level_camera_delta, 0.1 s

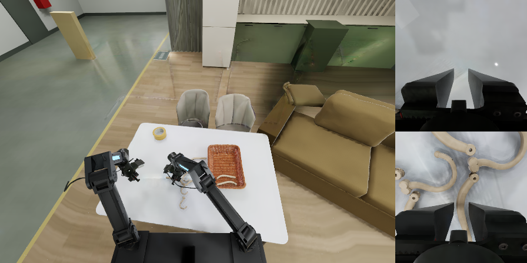R -150 1034 473, -14 99 -5, -37 -10 -92, 21. L -422 933 431, 0 100 -2, -78 1 63, 21. Camera 1052, -1 75 66, 100 1 0

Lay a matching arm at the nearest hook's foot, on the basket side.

R509457505501497501499 L500500500500500500501
